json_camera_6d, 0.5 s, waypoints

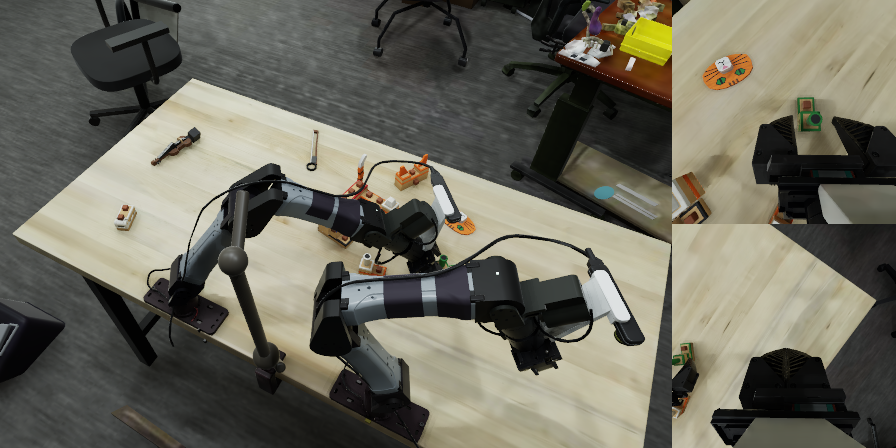R 353 225 892, 50 49 71, 13 77 -62, 0. L 250 92 1217, 69 34 63, 19 76 -62, 65. Camera 1064, 0 -63 -78
{"right": {"position": [0.353, 0.225, 0.892], "rotation": [0.857, -0.406, -0.319, 0.133, 0.771, -0.623], "gripper": 0.000}, "left": {"position": [0.250, 0.092, 1.217], "rotation": [0.696, -0.546, -0.466, 0.187, 0.765, -0.616], "gripper": 0.065}}

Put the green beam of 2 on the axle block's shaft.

{"right": {"position": [0.353, 0.225, 0.893], "rotation": [0.857, -0.406, -0.319, 0.134, 0.771, -0.623], "gripper": 0.000}, "left": {"position": [0.278, 0.114, 1.258], "rotation": [0.689, -0.554, -0.468, 0.206, 0.768, -0.606], "gripper": 0.065}}
